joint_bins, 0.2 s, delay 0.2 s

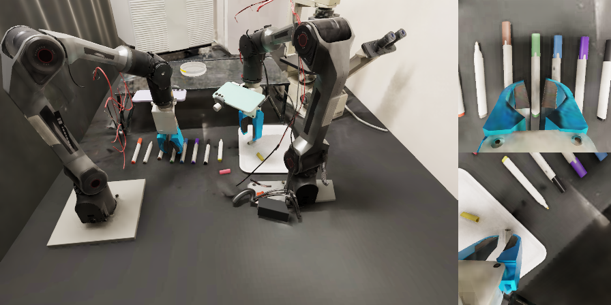R joints 25 87 -59 0 68 30, 250 -172 39, 1 1 -100, 84 55 1, 27. L joints -47 84 -51 11 52 84, 222 91 19, 22 -2 -97, -11 -99 0, 28. Camera -499 -22 569, 78 -8 -62, -11 -99 -1

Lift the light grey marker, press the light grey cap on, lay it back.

128 128 128 128 128 128 51 128 125 122 126 136 130 51
